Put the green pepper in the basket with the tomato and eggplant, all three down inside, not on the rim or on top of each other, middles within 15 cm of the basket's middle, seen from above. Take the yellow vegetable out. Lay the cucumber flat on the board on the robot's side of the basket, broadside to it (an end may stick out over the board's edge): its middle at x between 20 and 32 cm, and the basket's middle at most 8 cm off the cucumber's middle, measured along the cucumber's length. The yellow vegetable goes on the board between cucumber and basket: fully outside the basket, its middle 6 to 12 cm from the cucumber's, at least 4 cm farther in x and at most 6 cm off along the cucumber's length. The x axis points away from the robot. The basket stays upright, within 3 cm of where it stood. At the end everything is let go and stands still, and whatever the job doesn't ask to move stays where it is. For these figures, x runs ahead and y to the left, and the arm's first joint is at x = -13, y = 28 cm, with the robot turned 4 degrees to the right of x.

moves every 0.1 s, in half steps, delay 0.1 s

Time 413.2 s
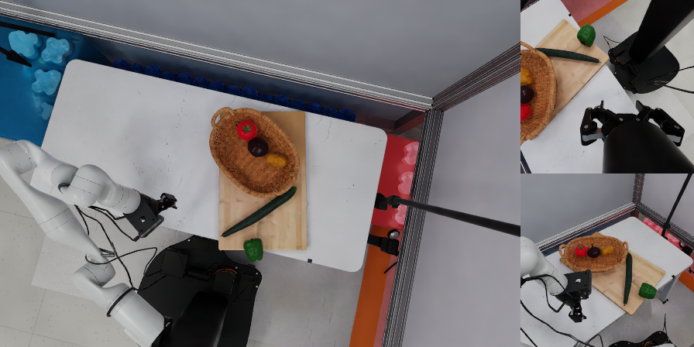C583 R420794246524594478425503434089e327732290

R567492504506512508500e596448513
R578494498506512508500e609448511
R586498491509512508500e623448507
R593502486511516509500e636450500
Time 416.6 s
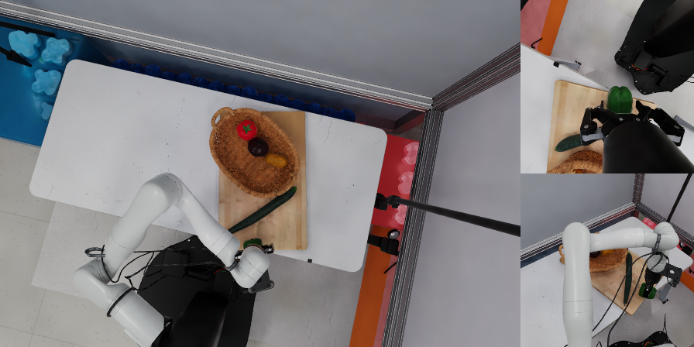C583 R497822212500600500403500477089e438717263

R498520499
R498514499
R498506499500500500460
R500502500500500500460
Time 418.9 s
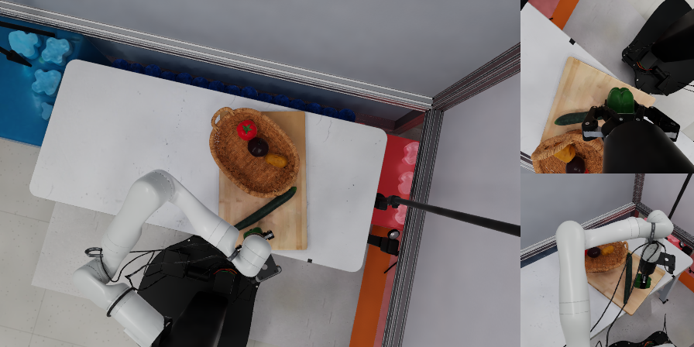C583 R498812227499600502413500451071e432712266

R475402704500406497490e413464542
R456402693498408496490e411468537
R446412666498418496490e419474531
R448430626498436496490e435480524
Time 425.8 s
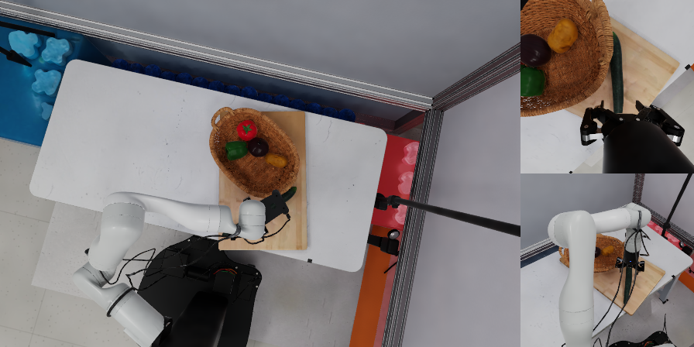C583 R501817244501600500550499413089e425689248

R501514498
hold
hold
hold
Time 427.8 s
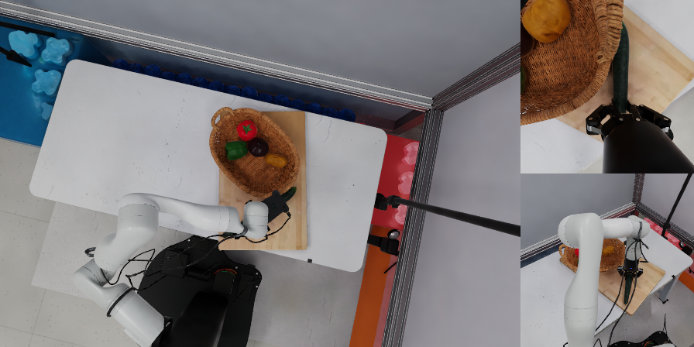C583 R501829243501600500553499415035e431694247

R492478478
R492478478
R491478479
R491480479
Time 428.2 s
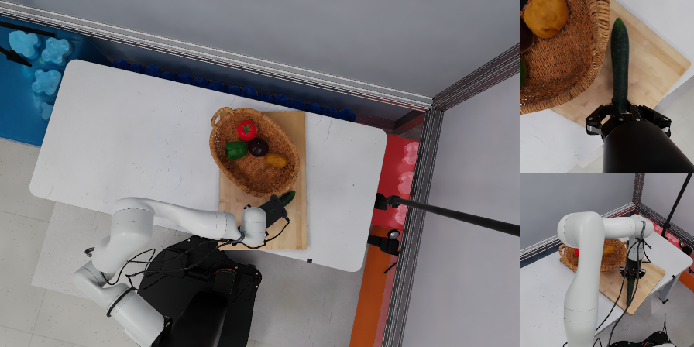C583 R499825239501600500553499415035e429691245

R493480481
R495488488
R498496496
hold
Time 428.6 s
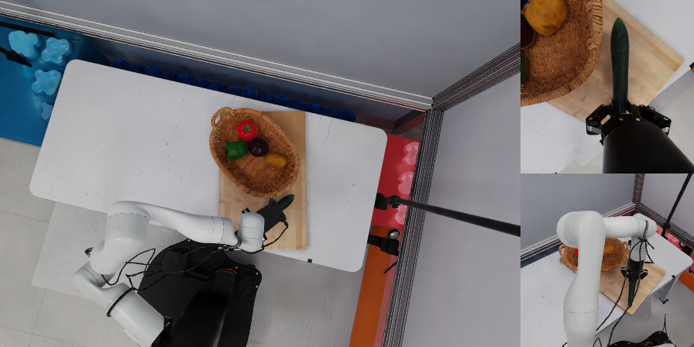C583 R498822236501600500553499415034e428688243

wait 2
R496502492502508501490e503502500
R488508471500528503490e501506511
R476512448497550503490e499512523
R472512434497564503490e496516533
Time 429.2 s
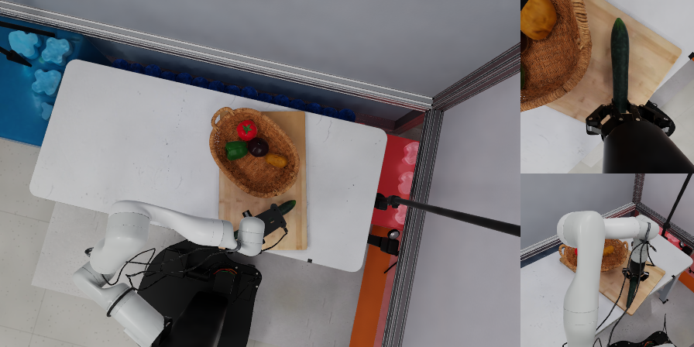C583 R497823234500600501545500411034e428689243

R475506437498566499490e495518537
R482502443500558497490e494518532
R488500464500538497490e496512523
R496500483498516499490e499506510
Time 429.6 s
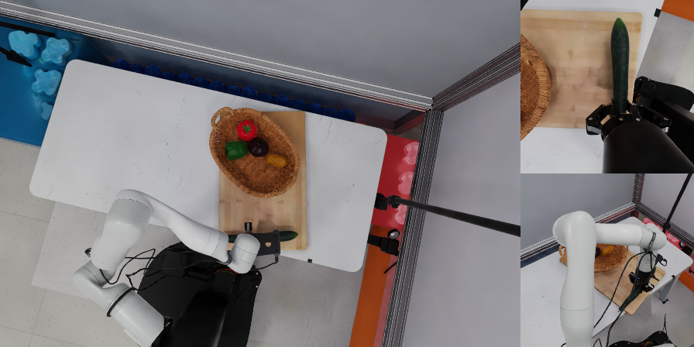C583 R492824221500600500499500400034e427692249

hold
hold
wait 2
R500512500
R500522500
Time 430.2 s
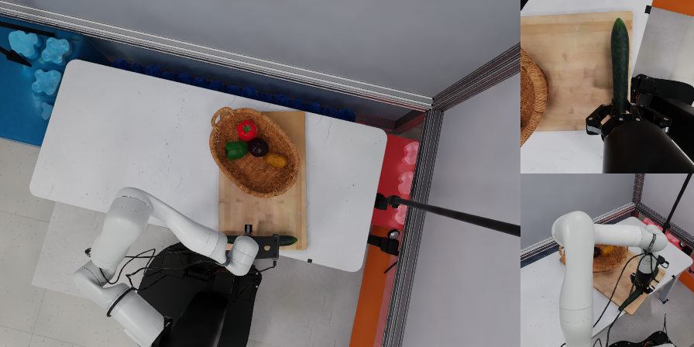C583 R491824220501600500495500400034e427692250

R499526502
R497516500
R498512499
R500512500
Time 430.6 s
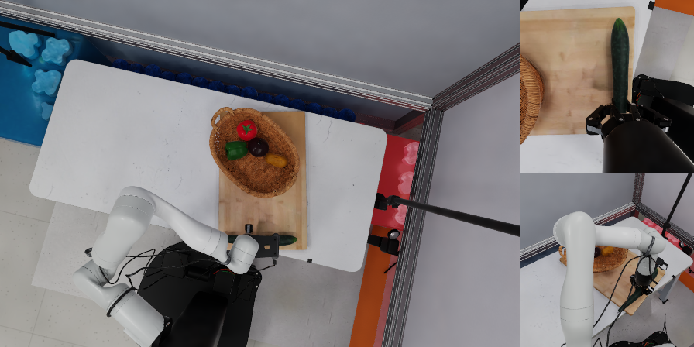C583 R492828220501600499495500400034e428694251

R500508500500500500522
R497504500500500500522
R499502502500500500519
hold
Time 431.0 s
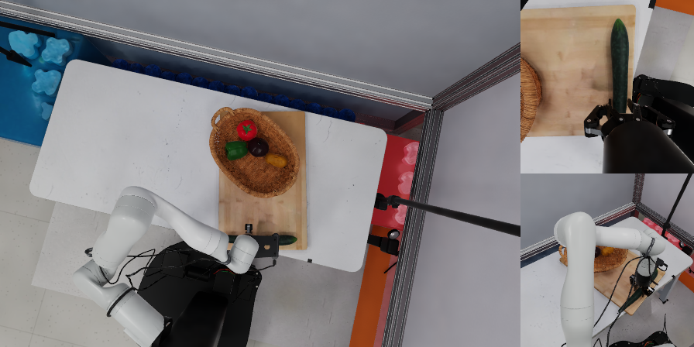C583 R492829220501600499495499400051e429694251

hold
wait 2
R500488500
R500476500
R501468498
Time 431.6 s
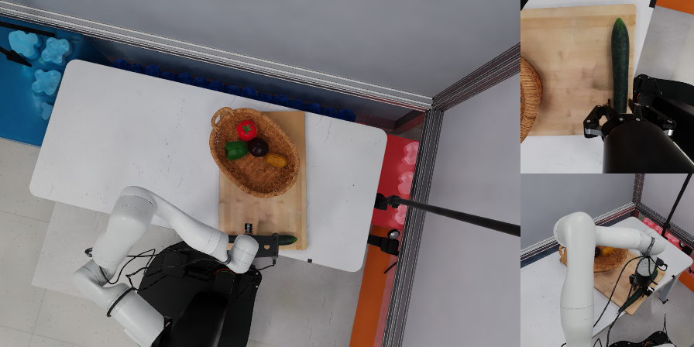C583 R491828220501600499495500400055e428694251

R503466500
R503466500
R503470500
R501484498
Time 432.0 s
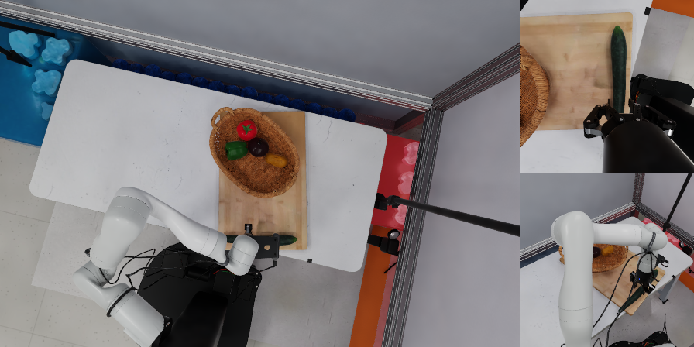C583 R492822220501600500495500400055e426692251

R501494498
hold
hold
R505494504e500502503
R519484521501506496500e496508515
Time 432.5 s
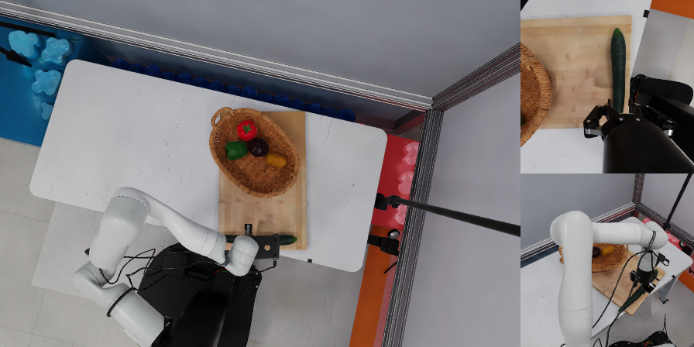C583 R492821220501600500495500400055e425691250

R538474545501510493500e491516532
R551462569501512490500e487524547
R557456590502512488500e481532557
R555452609505512488500e477538564
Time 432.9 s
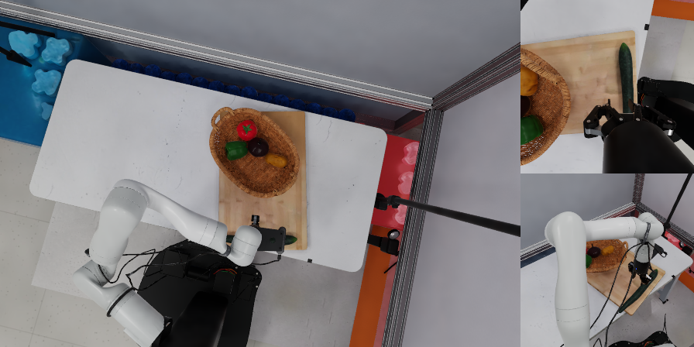C583 R500815231506600501486502401055e423695257

R544456621505510488500e474542565
R532462626503506490500e473542563
R517468626504502493500e472542558
R507476613504500495500e477538549
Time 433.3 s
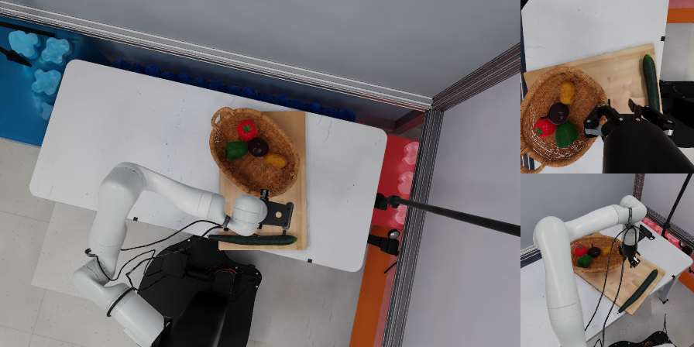C583 R508806256514599505479508403055e419702268

R499486588e483532536
R497494553e489520522
R498500521e495508509
hold
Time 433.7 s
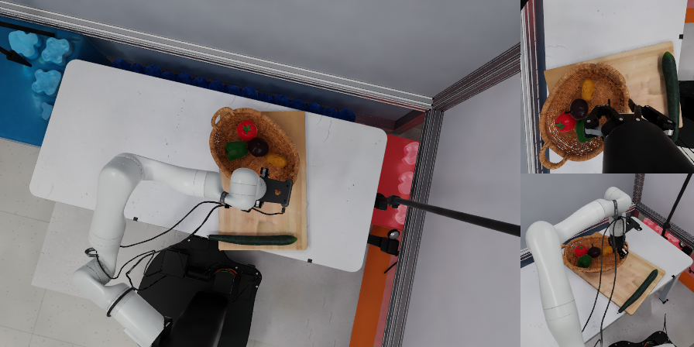C583 R508803271515599506479509403055e415707275

hold
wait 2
R508502509501502498500e503506503
R525510539501506496500e508524512
R540522573502506494500e515546523
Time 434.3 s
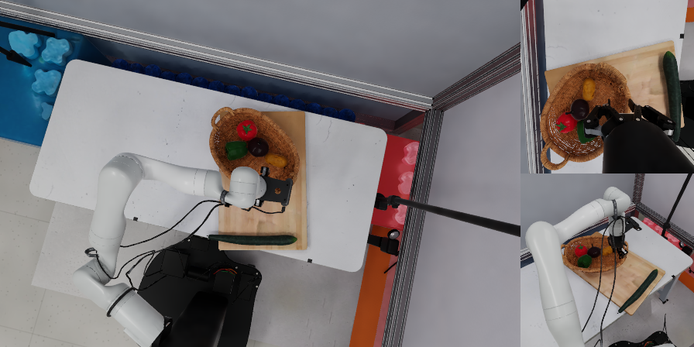C583 R508803272515599506479509403055e415708275

R543536601502504494500e518564531
R536546606502506494500e518570531
R523548597e514562527
R511536564498500499500e509542518
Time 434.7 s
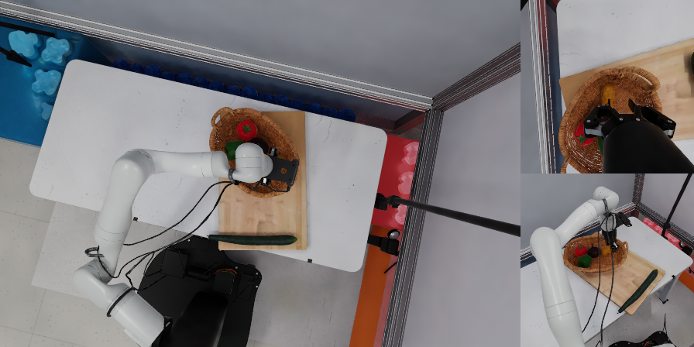C583 R516808290520598508473514405055e418718280

R504518527e504520508
R500506503
hold
hold
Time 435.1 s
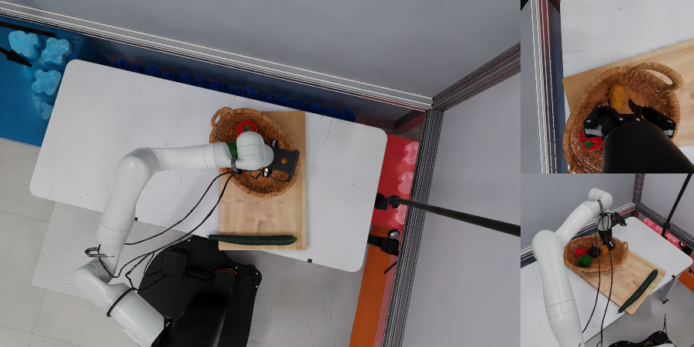C583 R518813298521598507473513404055e420724283

hold
R503510503501500498523
R506522502501498498523
R506530502500496500515
R503522503
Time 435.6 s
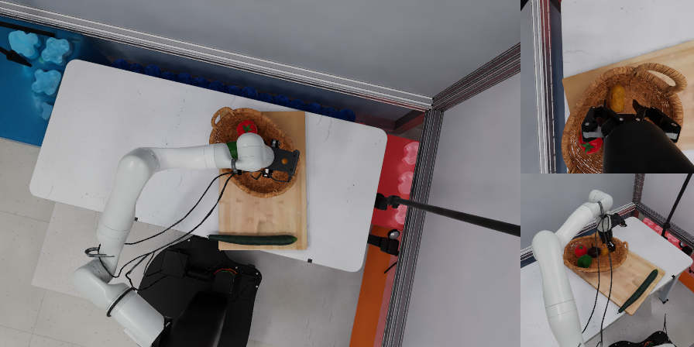C583 R519815299522597508475514404077e420724283

R504522501
R506526502
R506532502
R504534501
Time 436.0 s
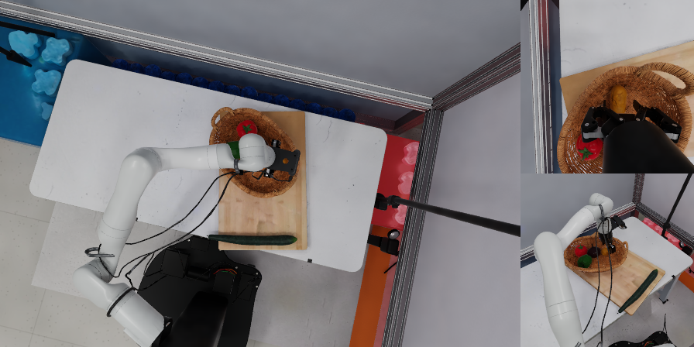C583 R520819299521597508475514404078e421727283

R504532501
R504532501
R504526501
R503514500500500503460
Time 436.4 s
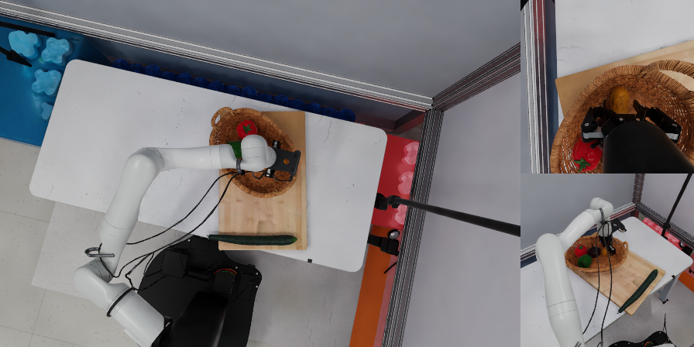C583 R521825300521597508475514404078e422730284

R500506500502500501460
R501502498500500500460
R500500500500502500460
R499500502500500500460
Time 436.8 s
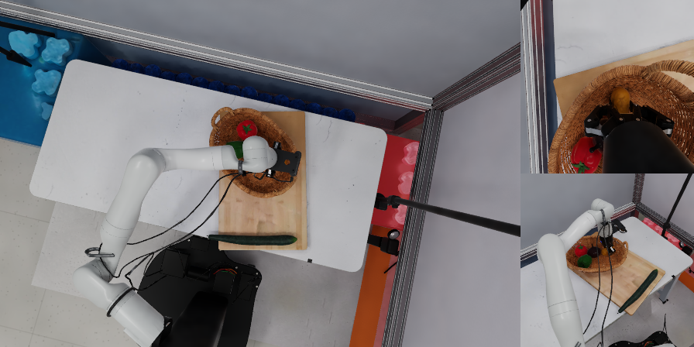C583 R521826300521597509475514404048e423731284

R500502500500500500460
R500500500500500500460
R497488497
R497478495
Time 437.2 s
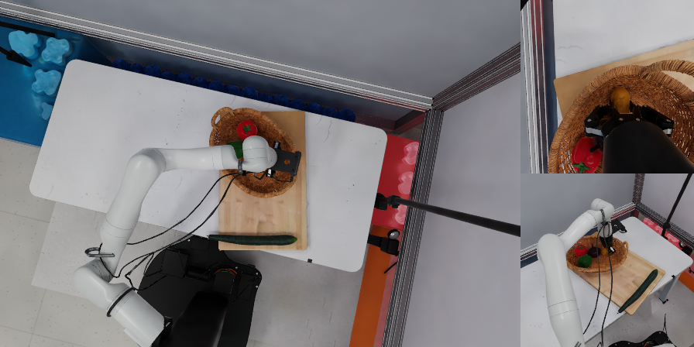C583 R521826300521597509475514404048e423731284

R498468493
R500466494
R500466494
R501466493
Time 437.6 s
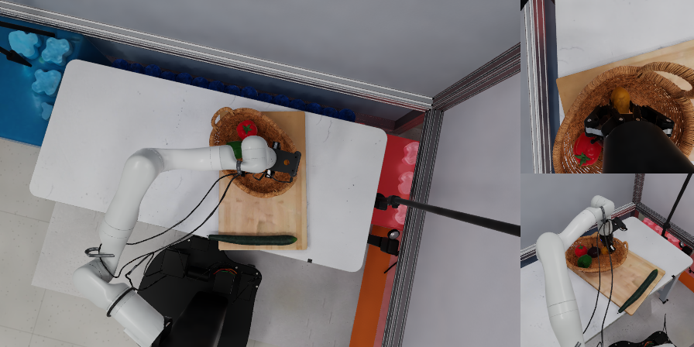C583 R520821298520598509475514404048e422728283

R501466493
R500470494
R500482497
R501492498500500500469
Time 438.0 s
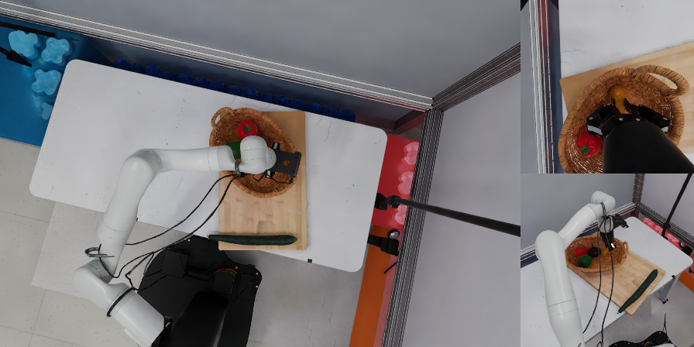C583 R520816297521597509475514404022e422725282

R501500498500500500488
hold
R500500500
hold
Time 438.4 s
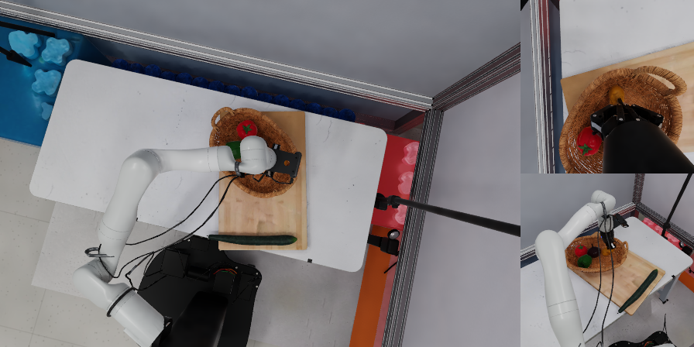C583 R520815297521597509475514404000e422724282

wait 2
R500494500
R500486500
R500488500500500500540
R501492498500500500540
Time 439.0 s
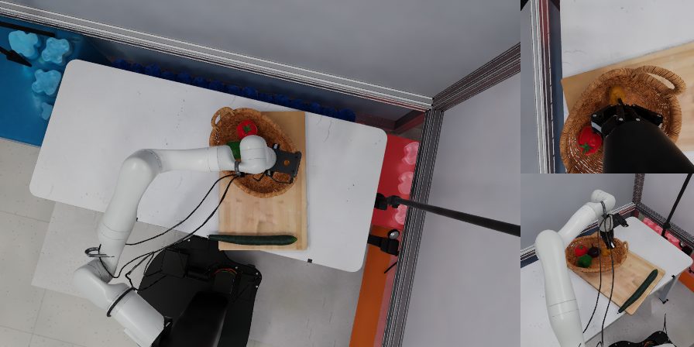C583 R520815297520598509475514404000e422724282

R501498498500500500540
R501498498500500500540
R500498500500500500537
R500500500500500500524
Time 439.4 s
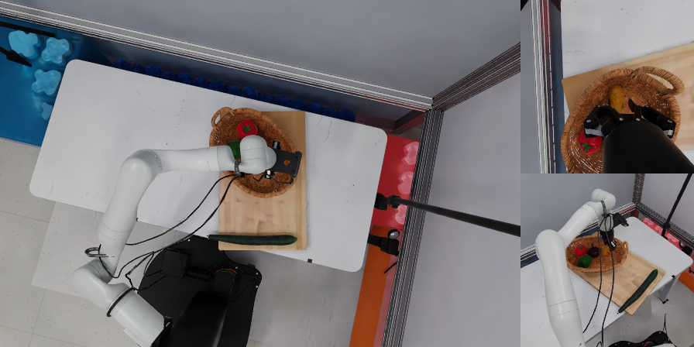C583 R520814297520597509475514404062e422724281

R500500500500500500509
hold
hold
hold
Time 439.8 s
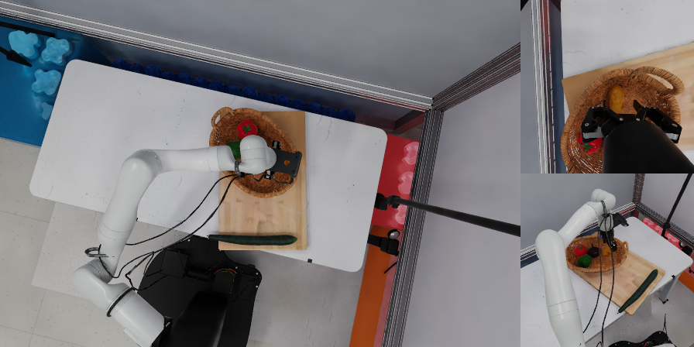C583 R520814297520597509475514404079e422724281

hold
R500510503500498500500
R500522506500496500500
R498532509500494500500
R496526507
R498524506
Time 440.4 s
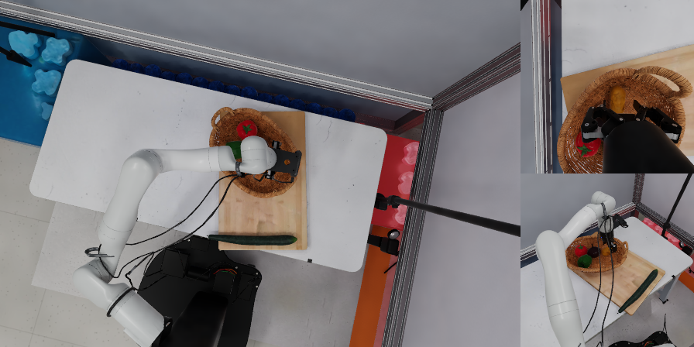C583 R520817298521597509478514403079e422725282

R503526505
R505532504
R503530503
R503526503
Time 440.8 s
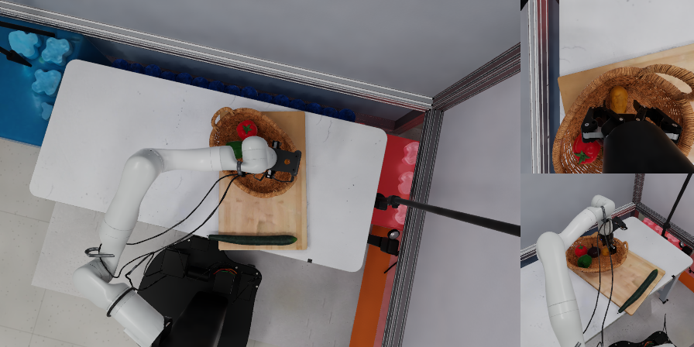C583 R521822299521597509478514403079e422728283

R503524503
R503524503
R502516501
R500508500500500500460
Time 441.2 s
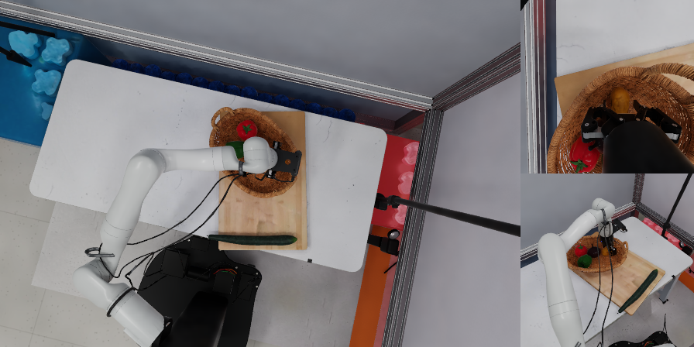C583 R521826299521597509478514403079e423730283

R500502500500500500460
R499502502500500500460
R499502502500500500460
R499502502500500500460
